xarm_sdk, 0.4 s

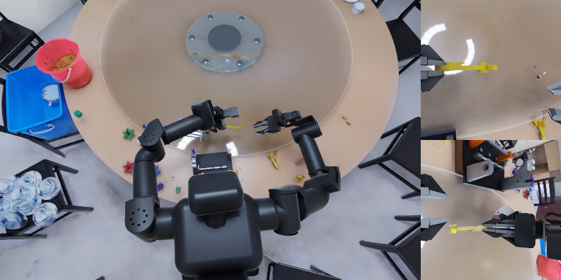R 427 -266 173, 1 84 -55, 100 -1 1, 27. L 478 -95 127, 0 -35 -94, -100 1 0, 8. Camera 10 4 1258, 33 -1 -94, -9 -100 -2
right.set_servo_cartesian([427.1, -266.3, 173.3, 179.4, -56.7, 90.2])
right.set_gripper_position(215)
left.set_servo_cartesian([478.3, -94.9, 126.8, 179.9, -20.7, -90.4])
left.set_gripper_position(63)

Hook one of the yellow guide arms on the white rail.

right.set_servo_cartesian([390.8, -291.1, 199.5, 179.5, -48.3, 90.3])
right.set_gripper_position(224)
left.set_servo_cartesian([472.2, -89.6, 144.0, 179.5, -20.9, -94.6])
left.set_gripper_position(0)
